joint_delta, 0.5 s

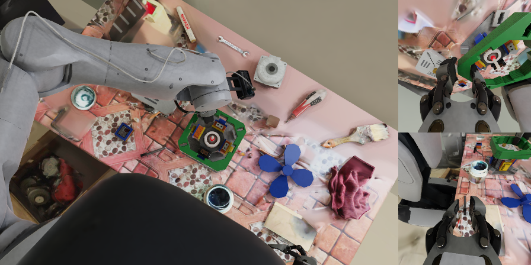R joints -18 -26 -49 -83 -72 -14 -58, 170 -216 82, -9 93 -35, 100 9 0, 24. L joints 18 -63 5 -84 16 18 -69, 382 112 90, -1 1 -100, -66 -75 0, 28. Camera 198 8 1078, 13 8 -99, 54 -84 0

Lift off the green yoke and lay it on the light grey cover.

R500500500500500500500501 L478518491463491509480472
